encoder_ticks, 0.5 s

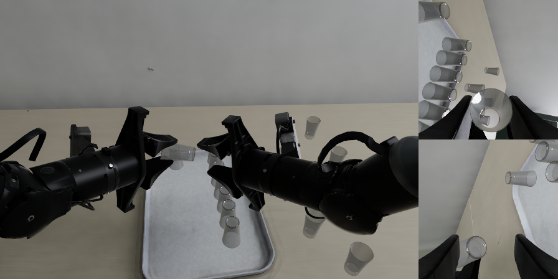R joints 29 108 -37 -24 -47 98, 355 -21 144, 63 72 -31, -15 -28 -95, 50. L joints -33 98 -35 9 -39 -94, 357 56 158, 74 -58 -35, 25 -24 94, 32. Camera 6 -21 462, 78 1 -63, 0 -100 -2
2376,3281,1622,1770,1511,3163,50,1677,3158,1655,2155,1608,982,32

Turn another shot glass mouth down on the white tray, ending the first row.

2407,3314,1625,1849,1437,3238,45,1652,3216,1672,2134,1477,905,28
